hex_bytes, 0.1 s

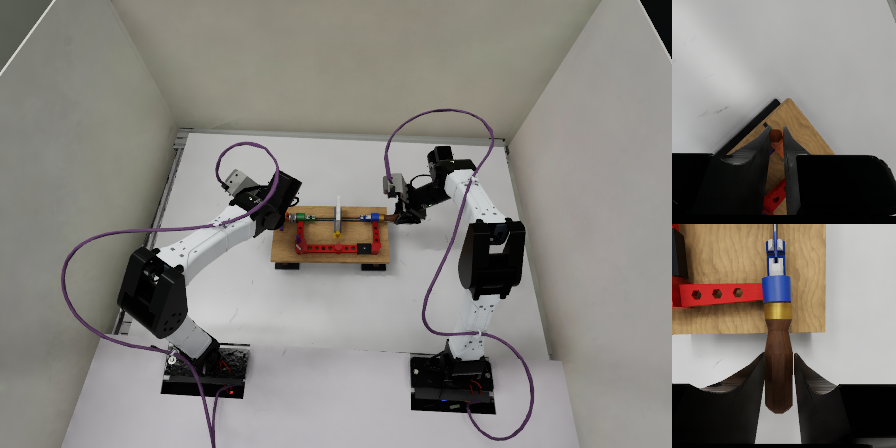R 171 885 494, -71 71 1, 3 1 100, 26. L -180 842 496, -35 68 65, 63 -35 70, 10. Camera 984, 0 88 47, 100 0 0

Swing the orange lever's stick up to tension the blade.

800800800800800800D6B7FA8147E482986C865FFF
